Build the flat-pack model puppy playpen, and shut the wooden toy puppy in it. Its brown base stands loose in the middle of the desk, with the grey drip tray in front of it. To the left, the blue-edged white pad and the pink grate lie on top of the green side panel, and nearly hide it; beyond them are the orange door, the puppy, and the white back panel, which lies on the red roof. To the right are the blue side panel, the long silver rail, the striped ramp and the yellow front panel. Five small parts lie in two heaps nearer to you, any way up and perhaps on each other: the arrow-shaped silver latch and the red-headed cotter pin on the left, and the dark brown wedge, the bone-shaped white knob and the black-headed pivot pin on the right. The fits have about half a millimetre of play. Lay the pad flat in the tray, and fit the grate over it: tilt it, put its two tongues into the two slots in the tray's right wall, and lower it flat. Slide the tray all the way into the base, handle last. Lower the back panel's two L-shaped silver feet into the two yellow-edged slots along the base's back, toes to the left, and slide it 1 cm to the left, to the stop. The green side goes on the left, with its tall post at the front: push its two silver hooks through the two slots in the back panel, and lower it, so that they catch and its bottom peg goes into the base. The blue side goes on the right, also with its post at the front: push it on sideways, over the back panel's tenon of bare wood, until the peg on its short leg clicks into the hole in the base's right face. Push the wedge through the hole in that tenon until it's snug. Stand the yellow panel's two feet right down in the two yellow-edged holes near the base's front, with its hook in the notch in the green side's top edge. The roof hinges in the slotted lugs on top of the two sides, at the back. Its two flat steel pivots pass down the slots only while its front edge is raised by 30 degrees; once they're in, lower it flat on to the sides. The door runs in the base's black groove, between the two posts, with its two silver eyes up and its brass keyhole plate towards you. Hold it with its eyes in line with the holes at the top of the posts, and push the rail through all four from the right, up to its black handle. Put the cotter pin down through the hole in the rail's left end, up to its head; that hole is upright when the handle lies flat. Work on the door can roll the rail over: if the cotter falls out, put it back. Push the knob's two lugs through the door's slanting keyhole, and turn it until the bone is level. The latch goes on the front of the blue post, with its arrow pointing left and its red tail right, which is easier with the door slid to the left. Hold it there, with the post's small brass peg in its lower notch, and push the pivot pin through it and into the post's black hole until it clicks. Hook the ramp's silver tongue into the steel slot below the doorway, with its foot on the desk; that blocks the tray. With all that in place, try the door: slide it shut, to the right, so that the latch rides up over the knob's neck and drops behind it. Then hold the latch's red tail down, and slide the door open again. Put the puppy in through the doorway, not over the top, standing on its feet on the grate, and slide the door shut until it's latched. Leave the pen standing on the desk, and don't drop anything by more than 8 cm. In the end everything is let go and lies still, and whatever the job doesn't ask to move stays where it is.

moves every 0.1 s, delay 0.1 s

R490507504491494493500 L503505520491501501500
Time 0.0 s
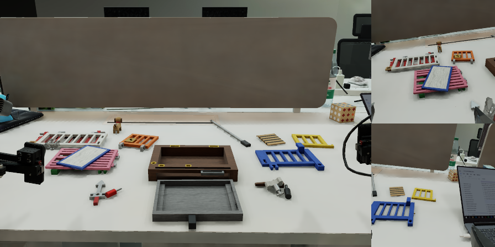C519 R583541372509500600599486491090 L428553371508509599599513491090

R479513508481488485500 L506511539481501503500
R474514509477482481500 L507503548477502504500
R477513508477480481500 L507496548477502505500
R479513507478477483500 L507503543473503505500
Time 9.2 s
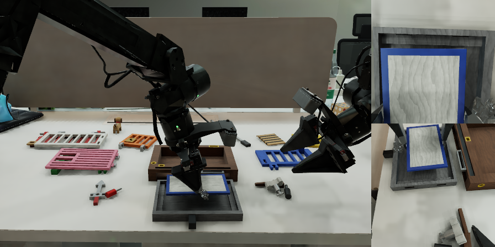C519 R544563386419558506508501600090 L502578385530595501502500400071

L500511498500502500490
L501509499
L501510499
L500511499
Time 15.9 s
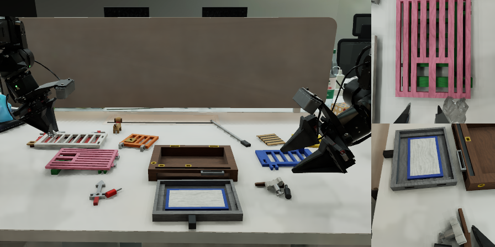C519 R544563386419558506508501600090 L417567426538592507500507400023

hold
hold
hold
L506512500498500500500
L511523500495499499500
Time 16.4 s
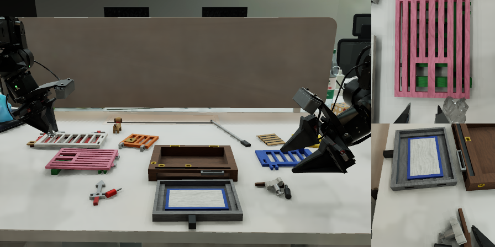C519 R544563386419558506508501600090 L417568426539592506500507400023

L510523501495499500500
L510522501496499500500
L508521500497499500500
L506520500497499500500
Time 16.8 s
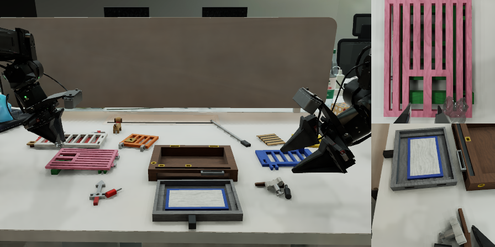C519 R544563386419558506508501600090 L421574426539592503500503400023

L504513501
L504511501
L504513500
L503512501
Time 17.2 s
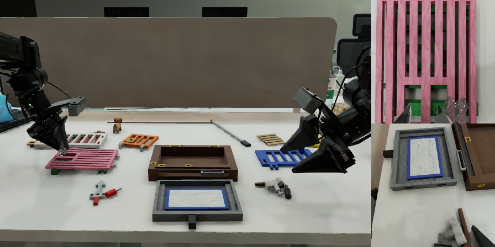C519 R544563386419558506508501600090 L422578426539592501500501400023

L503510501
L503507501
L503507500
L503508501
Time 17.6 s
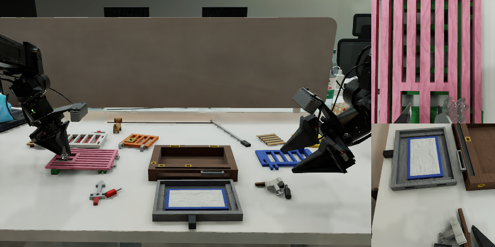C519 R544563386419558506508501600090 L423582426540592501501500400023

L503506500
L502503501
hold
hold
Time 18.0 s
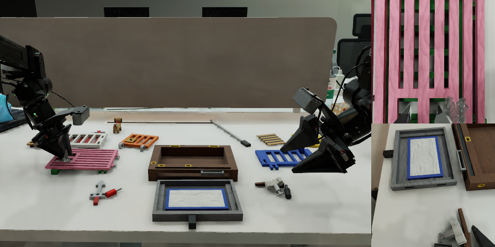C519 R544563386419558506508501600090 L424584426540592500500500400023

hold
L500500500500499500477
L500500500500500500477
L500500500500500500490
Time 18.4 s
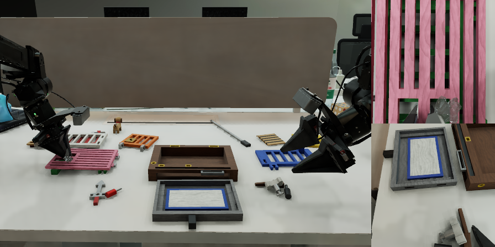C519 R544563386419558506508501600090 L424584426540592501501500400010

L500500500500500500491
L500500500500500500491
L500500500500500500491
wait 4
L502487499
L503474498
L514471490499500502491
L523476482497501503491
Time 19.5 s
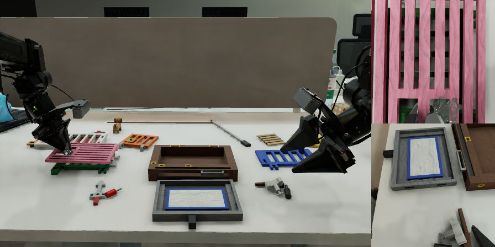C519 R544563386419558506508501600090 L425578425539592501501501400010

L528481480497501504491
L527485479497501504491
L526486480498500505491
L526487481499500506491
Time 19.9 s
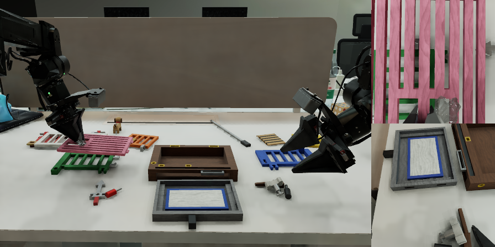C519 R544563386419558506508501600090 L437570418536593497499498400010

L526489481499500507491
L528490481499500507491
L527491481499500507491
L527493481500500506491
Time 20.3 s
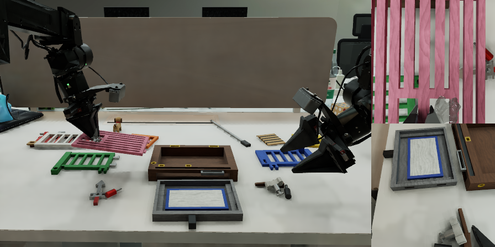C519 R544563386419558506508501600090 L448565411529596495497496400010

L528495480501499507491
L528495481501499507491
L529497482502499506491
L528499481502499506491
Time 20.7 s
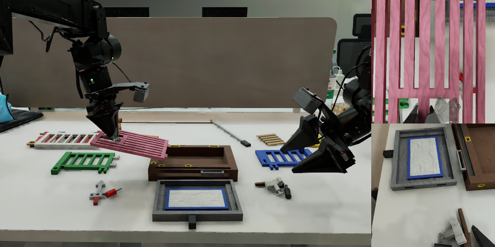C519 R544563386419558506508501600090 L460562403522597495496496400010

L527500482503499506491
L528501482504499506491
L529503482504499505491
L529504483504498504491
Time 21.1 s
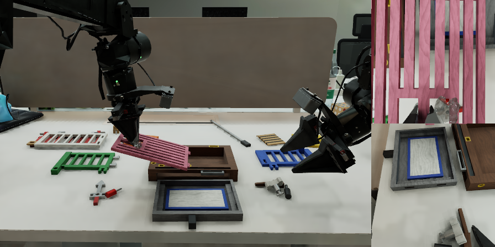C519 R544563386419558506508501600090 L472562395516599497496498400010

L529506484504498503491
L528508485504498503491
L525508487504498503491
L515505493504498502491
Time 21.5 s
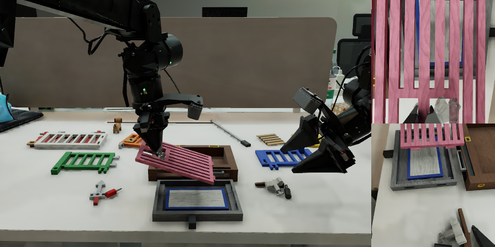C519 R544563386419558506508501600090 L483564389513599500496501400010

L511505496503498501491
L510506497503499501491
L511507496503499501491
L510506496
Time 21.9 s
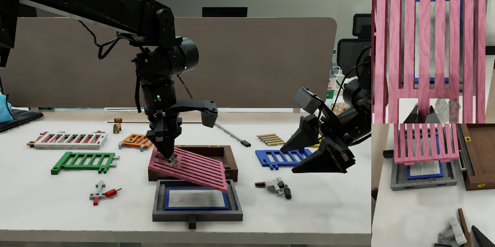C519 R544563386419558506508501600090 L489566385512599503497503400010

L506505500
L502506503
L500509504
L499511505
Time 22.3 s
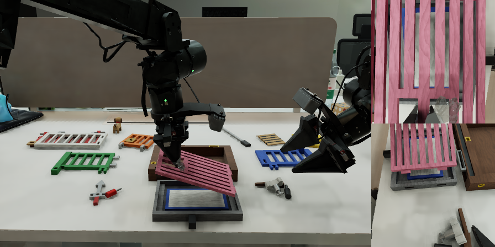C519 R544563386419558506508501600090 L492567384512599504497504400010

L499511505
L499511505
L499508504
L500506504
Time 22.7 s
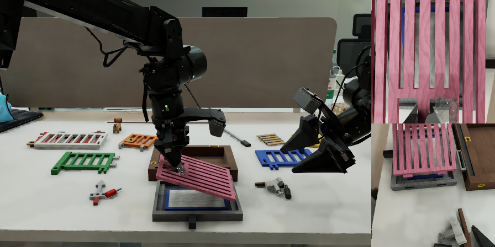C519 R544563386419558506508501600090 L492570384512599504497504400010

L499504503
L499504503
L499503503
L499503503
L499503502
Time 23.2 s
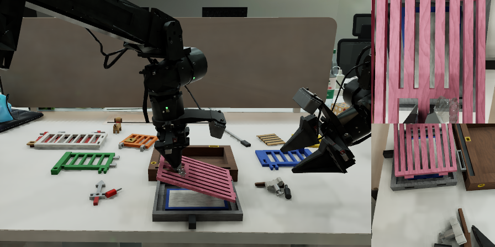C519 R544563386419558506508501600090 L492570385512599504497505400010

L499502501
hold
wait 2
L500503501
L500505502
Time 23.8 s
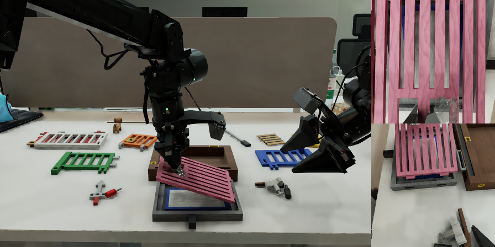C519 R544563386419558506508501600090 L492571385511599505497505400010

L500506500
L500505497
L500503496
L500501496
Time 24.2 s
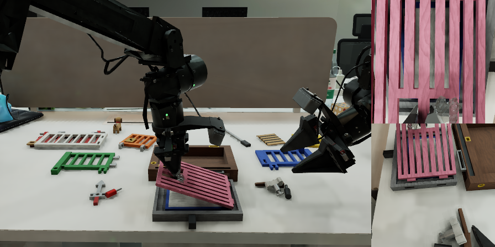C519 R544563386419558506508501600090 L492573385511599504497505400010

L501500496
L501501494
L500501493
L500502492
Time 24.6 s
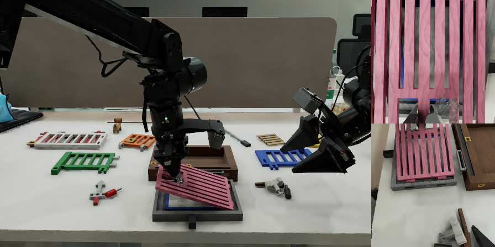C519 R544563386419558506508501600090 L492574384511599506498506400010

L500502493
L499503494
L499503494
L500502494
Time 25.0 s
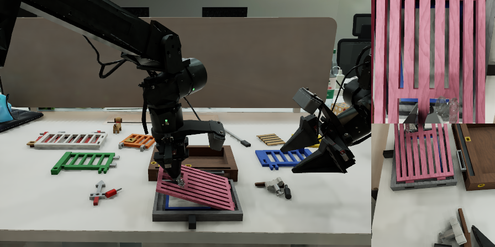C519 R544563386419558506508501600090 L492575383512599507498507400010

L500502494
L499502494
L499502494
L499502494
L500501495
L500500496
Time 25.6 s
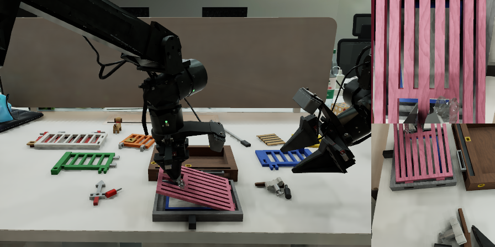C519 R544563386419558506508501600090 L492575383512599506498507400010

L500500498
hold
hold
hold
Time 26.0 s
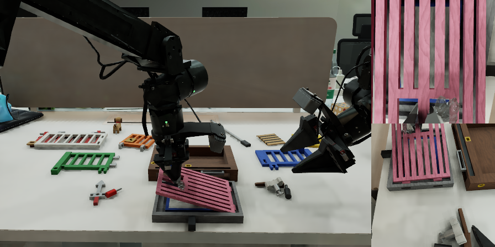C519 R544563386419558506508501600090 L492575382511599505498506400010

hold
L499503501498500499491
L498506502496501497491
L499507503496501496491
L500507502497501496491
L502506501498501497491
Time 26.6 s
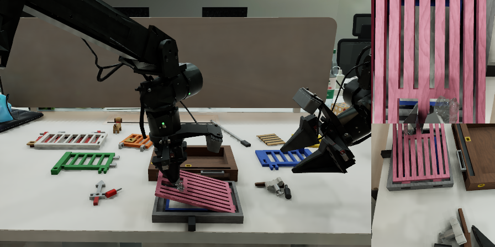C519 R544563386419558506508501600090 L491577382515599501498501400010

L504506500499501497491
L506505500500500497491
L507505500500500496491
L505506500500500494491
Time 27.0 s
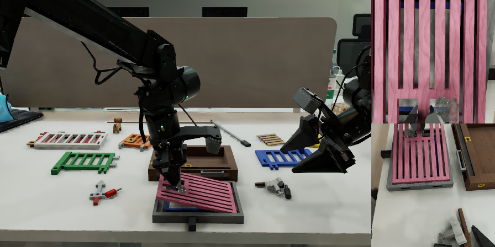C519 R544563386419558506508501600090 L492579382519598499497500400010

L503507501500500493491
L501507501500500492491
L500507502500500492491
L501505502501500493491
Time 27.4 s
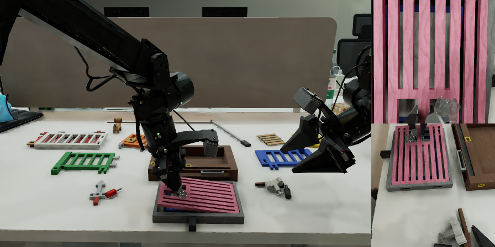C519 R544563386419558506508501600090 L493582382527596498497499400010

L501502502501500496491
hold
hold
hold
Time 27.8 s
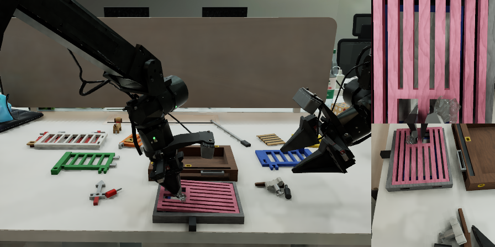C519 R544563386419558506508501600090 L493583382530595498497499400010

L501499501
L501499501
L501499501
L501498501
L501498501
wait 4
L500502501500500498491
L500505501500500497491
